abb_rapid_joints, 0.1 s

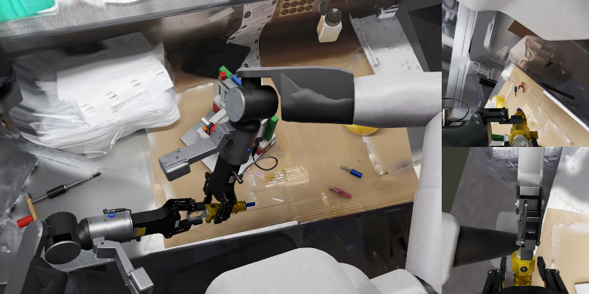R joints 91 34 -100 -101 64 49 57, 261 22 195, -45 42 -79, 89 14 -44, 44. L joints -1 57 19 -116 -3 -44 -57, 261 58 202, -8 -91 -40, -45 39 -81, 32. Camera 108 61 1099, 29 -10 -95, -34 -94 0
T_ROB_R: MoveAbsJ [91.1,34.4,-100.3,-101.1,64.4,49.3,56.9], vmax, fine, tool0;
T_ROB_R: g_MoveTo 44.1;
T_ROB_L: MoveAbsJ [-1.4,56.9,19.1,-115.9,-2.6,-44.3,-57.2], vmax, fine, tool0;
T_ROB_L: g_MoveTo 31.9;

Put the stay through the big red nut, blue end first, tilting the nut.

T_ROB_R: MoveAbsJ [92.7,35.2,-100.3,-100.6,63.9,49.3,59.2], vmax, fine, tool0;
T_ROB_R: g_MoveTo 43.9;
T_ROB_L: g_MoveTo 0.0;
